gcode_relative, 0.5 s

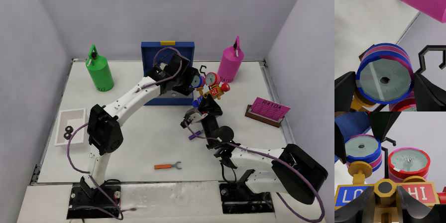R 314 -148 241, 94 24 23, -3 -63 77, 22. L 415 -108 228, 60 -42 -68, 60 -32 73, 58. Camera -173 20 939, 52 -1 -85, -2 -100 0

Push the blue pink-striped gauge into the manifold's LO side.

T1 G91 G1 X0.0 Y0.0 Z0.0 A0.0 B0.0 C0.0 S0.0
T2 G91 G1 X-1.0 Y-0.5 Z0.3 A0.0 B0.0 C0.0 S16.4
